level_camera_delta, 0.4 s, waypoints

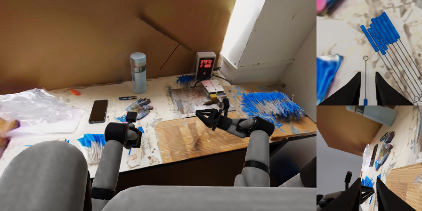R 177 522 461, -86 2 52, 19 95 27, 21. L -116 615 380, 5 89 45, 99 0 -12, 19. Base. Camera 629, 0 72 70, 100 0 0

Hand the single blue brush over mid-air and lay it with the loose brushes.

R500500500500500500501 L508459486497501497501
